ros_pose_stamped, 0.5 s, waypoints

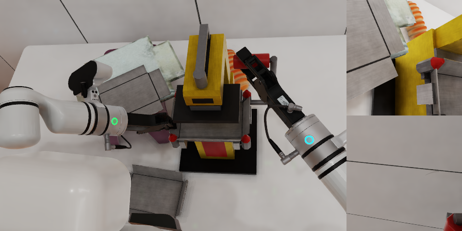R 383 -166 346, 78 61 17, 21 0 -98, 40. L 346 -2 180, 34 -52 -78, 0 -83 56, 2. Camera -1 -197 859, 46 24 -85, 12 -97 -21
right_pose: {position: {x: 0.3827, y: -0.1664, z: 0.3464}, orientation: {x: -0.595, y: 0.244, z: -0.380, w: 0.665}}
right_gripper: {position: 0.0403}
left_pose: {position: {x: 0.3457, y: -0.0021, z: 0.1801}, orientation: {x: 0.942, y: 0.050, z: 0.167, w: 0.287}}
left_gripper: {position: 0.0019}

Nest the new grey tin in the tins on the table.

right_pose: {position: {x: 0.3563, y: -0.1830, z: 0.3378}, orientation: {x: -0.597, y: 0.247, z: -0.378, w: 0.663}}
right_gripper: {position: 0.0343}
left_pose: {position: {x: 0.3461, y: -0.0027, z: 0.1959}, orientation: {x: 0.950, y: 0.050, z: 0.159, w: 0.265}}
left_gripper: {position: 0.0000}
